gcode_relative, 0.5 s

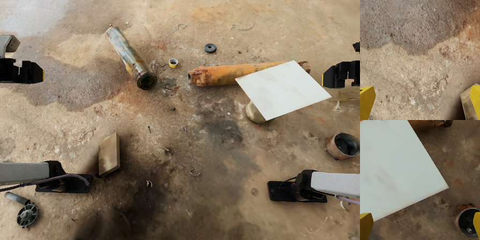R 275 -478 308, 45 0 -89, 0 -100 -1, 94. L 270 480 304, 44 -1 -90, 1 -100 1, 94. Camera -83 -16 744, 45 3 -89, 4 -100 -1

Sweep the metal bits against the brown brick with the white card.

T2 G91 G1 X4.7 Y-39.2 Z-2.6 A3.0 B-3.0 C-8.5 S94.0
